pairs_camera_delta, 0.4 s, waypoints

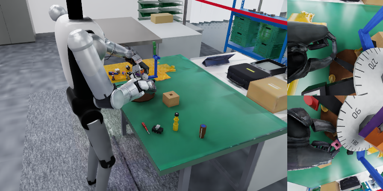R -2 -53 1453, -27 34 90, 90 -24 37, 11, tips 61 135 56, 40 126 139, 26 99 68, 2 107 72, -20 113 68. L -13 -126 1586, -5 98 -20, -98 -1 18, 10, tips 45 -127 77, 7 -122 142, -8 -97 68, -29 -99 69, -49 -97 67. Camera 768, 0 -86 -51

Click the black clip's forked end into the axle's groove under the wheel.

R: position x=+0 y=+0 z=+0 rotation rx=-0.1 ry=+0.0 rz=+0.0 grip=-11 thumb thumb_x=+0 thumb_y=+0 thumb_z=+0 index index_x=+0 index_y=+0 index_z=+0 middle middle_x=+0 middle_y=+0 middle_z=+0 ring ring_x=+0 ring_y=+0 ring_z=+0 | L: position x=-1 y=+3 z=-6 rotation rx=-0.2 ry=+0.0 rz=+0.1 grip=-10 thumb thumb_x=+0 thumb_y=+0 thumb_z=+0 little little_x=+0 little_y=+0 little_z=+0
